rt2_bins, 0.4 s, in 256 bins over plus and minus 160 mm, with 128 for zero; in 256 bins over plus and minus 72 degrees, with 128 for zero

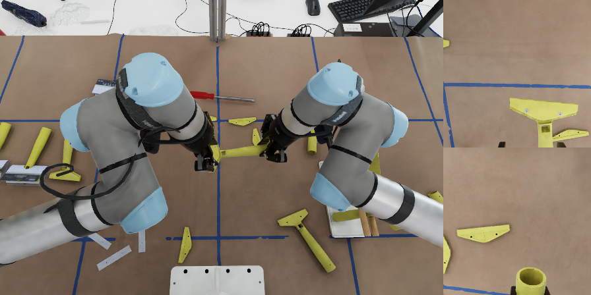R 433 -129 140, -2 25 -97, -99 -11 -1, 28. L 397 13 208, 0 -28 -96, 100 -1 0, 53. Camera 188 6 779, 36 -2 -93, -2 -100 2

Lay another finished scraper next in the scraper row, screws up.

0 122 135 129 128 128 126 255 128 128 128 128 128 128 100
